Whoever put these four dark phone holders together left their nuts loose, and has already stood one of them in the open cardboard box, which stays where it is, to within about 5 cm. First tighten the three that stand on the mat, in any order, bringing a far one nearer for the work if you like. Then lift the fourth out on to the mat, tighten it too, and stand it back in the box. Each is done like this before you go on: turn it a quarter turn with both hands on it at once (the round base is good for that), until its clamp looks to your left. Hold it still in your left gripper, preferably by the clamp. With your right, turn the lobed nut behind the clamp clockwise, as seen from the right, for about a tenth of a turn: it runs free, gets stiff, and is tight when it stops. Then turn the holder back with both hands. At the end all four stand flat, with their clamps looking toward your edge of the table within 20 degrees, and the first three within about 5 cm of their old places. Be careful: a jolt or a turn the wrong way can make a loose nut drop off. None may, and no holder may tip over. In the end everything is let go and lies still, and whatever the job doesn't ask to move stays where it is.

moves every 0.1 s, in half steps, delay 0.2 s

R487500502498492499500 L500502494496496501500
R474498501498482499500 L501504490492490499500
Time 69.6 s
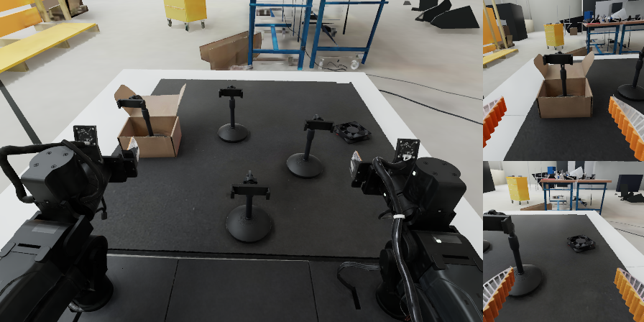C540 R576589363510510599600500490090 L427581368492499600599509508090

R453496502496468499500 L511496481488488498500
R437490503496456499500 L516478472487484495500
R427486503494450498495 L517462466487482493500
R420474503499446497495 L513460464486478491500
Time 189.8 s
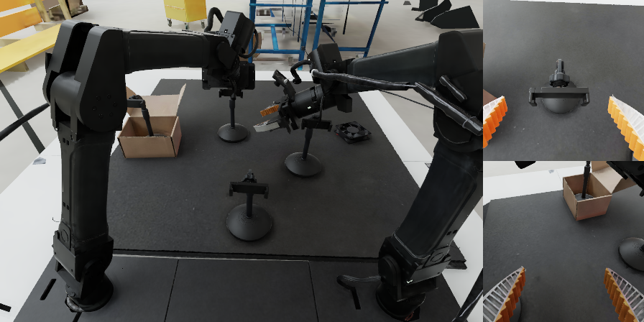C540 R511584391417551522526502596071 L491576430500559581600501499089

L503520544
L508496537506498496500
L511486529510500495500
L513482524511502493500
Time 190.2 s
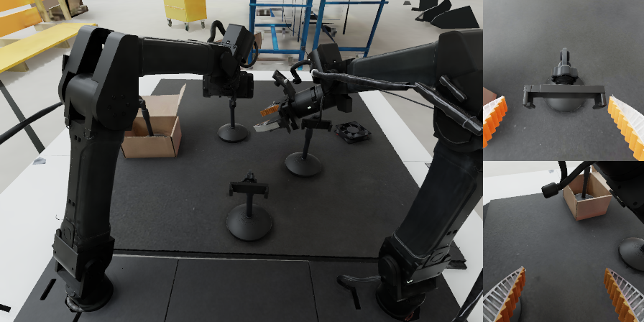C540 R511584391417551522526502596071 L489585434497563578600504501089

L512480519511502493500
L510490519511502493500
L507498515508502494500
L506506513508502496500
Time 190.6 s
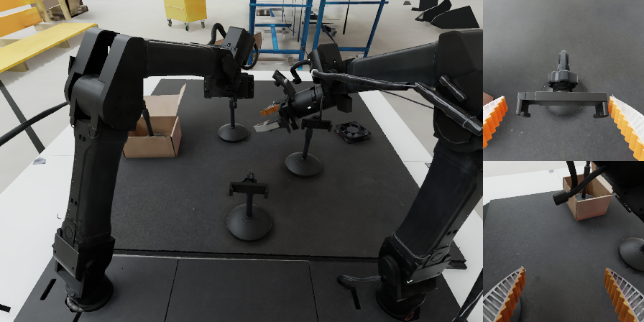C540 R511584391417551522526502596071 L490586436497562579600503501089

L505508510
L505508510
L506508508
L504510508503500499500
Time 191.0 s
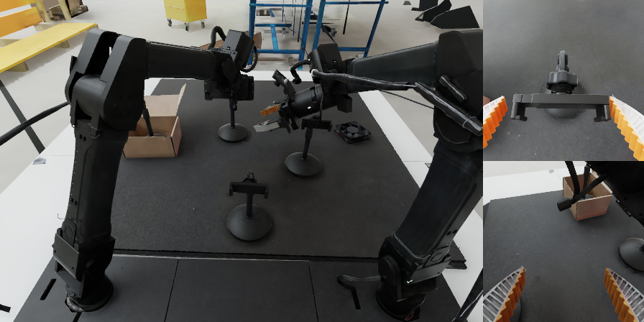C540 R511584391417551522526502596071 L490588436498561579600502501089

L504510508
L504504508
L504496508
L504492508505500498500
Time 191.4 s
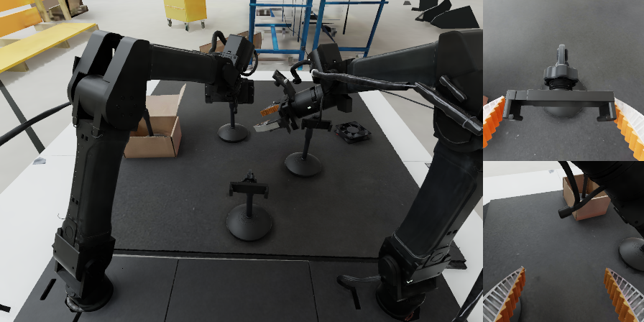C540 R511584391417551522526502596071 L490590436498561579600503501089

L504492508505500498500
L504492508505500498500
L502494505
L501496504
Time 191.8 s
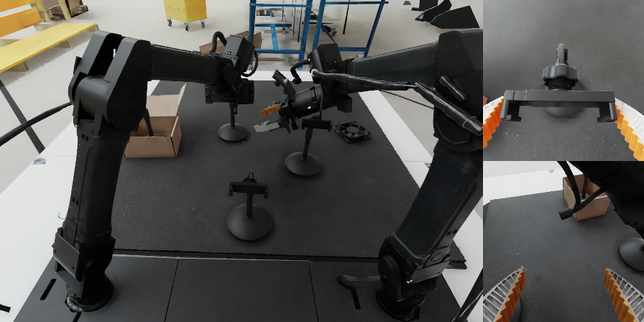C540 R511584391417551522526502596071 L491590437498561579600502501089

hold
hold
hold
hold
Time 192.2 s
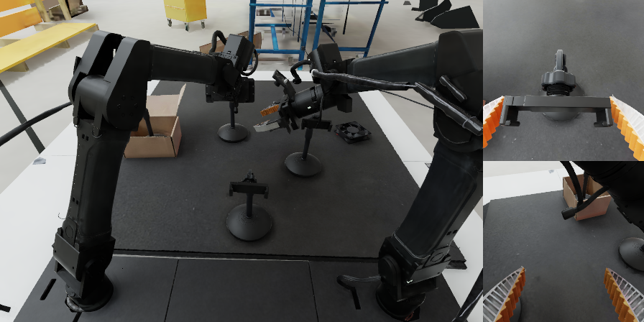C540 R511584391417551522526502596071 L491590437498559580600501501089

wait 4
L500500500500500500488
L500500500500500500488
L500500500500500500494
hold
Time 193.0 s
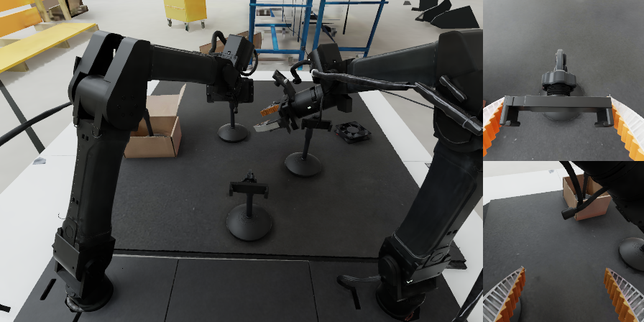C540 R511584391417551522526502596071 L491590437498560580600501501081

hold
hold
L500500500500500500493
L500500500500500500493
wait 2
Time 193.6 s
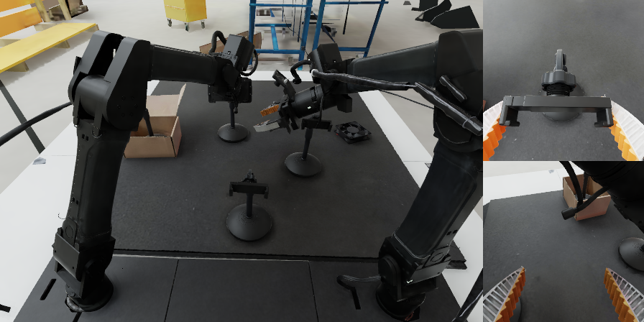C540 R511584391417551522526502596071 L491590437498560580600501501074

hold
hold
L500498500500500500484
L502498501501500498484
L502494505505500498485
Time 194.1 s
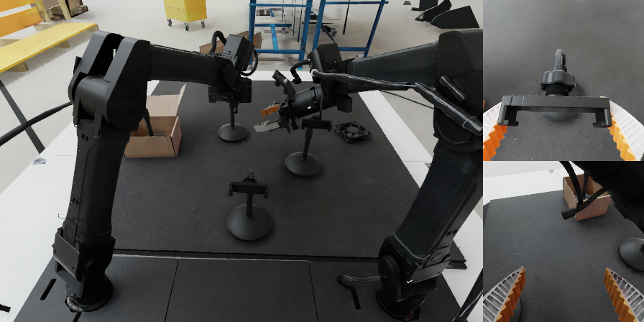C540 R511584391417551522526502596071 L491590437498560580600501501073

L504488508508500496490
L502478505508500496490
L501468503506500496490
L498450499503500499490
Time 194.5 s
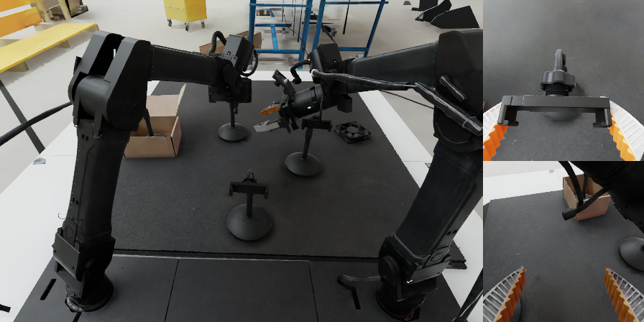C540 R511584391417551522526502596071 L491590438499559581600501501073

L498432495497500501490
L497416497
L500408500
L502416505508498494490
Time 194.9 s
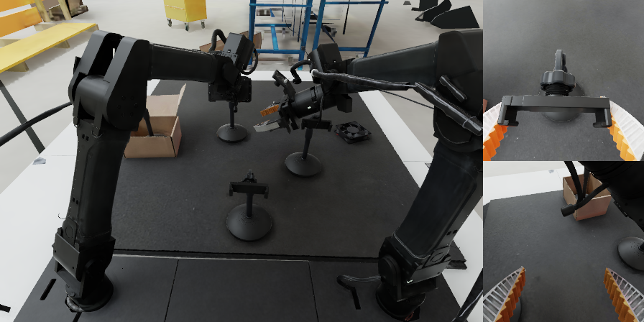C540 R511584391417551522526502596071 L491589437498561579600503500073

L504428508511498493490
L504438508511498493490
L503436510513498492490
L506432513516498491490
